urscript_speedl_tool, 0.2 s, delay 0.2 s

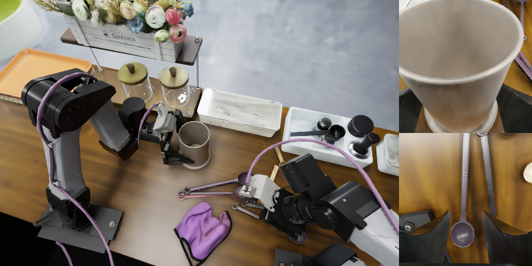R 202 642 131, -33 93 14, 41 1 91, 41. L -17 642 340, 97 6 -21, -22 1 -98, 84. Camera 694, 0 85 52, 100 0 0

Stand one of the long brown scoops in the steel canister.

speedl(in_tool([-0.020, 0.001, 0.052, 0.00, 0.00, 0.00]), a=5) # right
rq_move(162) # right
speedl(in_tool([0.000, 0.000, 0.000, 0.00, 0.00, 0.00]), a=5) # left
rq_move(60) # left
